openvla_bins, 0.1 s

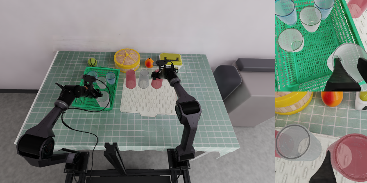R 150 -115 1033, -14 -5 99, 98 -13 13, 69. L -247 6 882, 23 3 97, 94 24 -23, 34. Camera 926, 3 -56 -83

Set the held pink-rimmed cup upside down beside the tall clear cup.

128 128 128 127 129 128 136 128 128 128 128 128 128 87
